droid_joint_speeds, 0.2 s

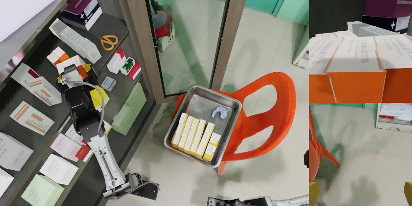R joints -64 91 94 -61 -49 -48, 275 -498 299, 84 3 -54, 2 -100 -3, 94. L joints 36 82 107 -28 -1 0, 336 476 524, 80 60 -4, 60 -80 0, 85. Camera -19 -5 1251, 36 19 -91, 23 -97 -11

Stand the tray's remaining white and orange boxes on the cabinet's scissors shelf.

[0.00, 0.00, 0.00, 0.00, 0.00, 0.00, 0.00, 0.00, 0.00, -0.03, -0.04, 0.00, 0.01, 0.15]
